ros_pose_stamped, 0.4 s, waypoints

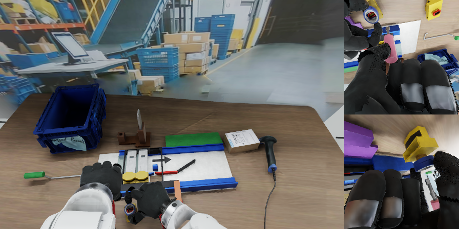R 290 116 56, -20 79 -58, -97 -26 -1, 30, tips -16 -120 191, -13 -168 192, -19 -128 102, 4 -122 105, 16 -120 95. L 310 147 171, 15 -17 -97, 86 51 4, 16, tips -11 119 192, -17 152 194, -21 118 118, -1 113 120, 10 115 110. Camera 85 -14 684, 70 -1 -71, -2 -100 -1
right_pose: {position: {x: 0.2898, y: 0.1162, z: 0.0560}, orientation: {x: -0.706, y: 0.539, z: 0.361, w: 0.285}}
right_gripper: {position: 0.0301}
right_thumb: {thumb_x: -0.0156, thumb_y: -0.1200, thumb_z: 0.1911}
right_index: {index_x: -0.0125, index_y: -0.1676, index_z: 0.1918}
right_middle: {middle_x: -0.0189, middle_y: -0.1277, middle_z: 0.1022}
right_ring: {ring_x: 0.0040, ring_y: -0.1219, ring_z: 0.1050}
right_little: {little_x: 0.0162, little_y: -0.1202, little_z: 0.0948}
left_pose: {position: {x: 0.3103, y: 0.1470, z: 0.1712}, orientation: {x: 0.495, y: 0.861, z: -0.037, w: 0.109}}
left_gripper: {position: 0.0157}
left_thumb: {thumb_x: -0.0113, thumb_y: 0.1186, thumb_z: 0.1915}
left_index: {index_x: -0.0168, index_y: 0.1525, index_z: 0.1943}
left_middle: {middle_x: -0.0206, middle_y: 0.1182, middle_z: 0.1185}
left_ring: {ring_x: -0.0013, ring_y: 0.1135, ring_z: 0.1200}
left_little: {little_x: 0.0099, little_y: 0.1148, little_z: 0.1102}

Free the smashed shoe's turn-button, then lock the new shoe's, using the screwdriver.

right_pose: {position: {x: 0.2898, y: 0.1160, z: 0.0447}, orientation: {x: -0.707, y: 0.538, z: 0.361, w: 0.283}}
right_gripper: {position: 0.0170}
right_thumb: {thumb_x: -0.0162, thumb_y: -0.1202, thumb_z: 0.1911}
right_index: {index_x: -0.0128, index_y: -0.1679, index_z: 0.1919}
left_pose: {position: {x: 0.2951, y: 0.1218, z: 0.1690}, orientation: {x: 0.486, y: 0.866, z: -0.041, w: 0.108}}
left_gripper: {position: 0.0000}
left_thumb: {thumb_x: -0.0115, thumb_y: 0.1186, thumb_z: 0.1916}
left_index: {index_x: -0.0172, index_y: 0.1530, index_z: 0.1946}
left_middle: {middle_x: -0.0207, middle_y: 0.1183, middle_z: 0.1184}
left_ring: {ring_x: -0.0014, ring_y: 0.1135, ring_z: 0.1199}
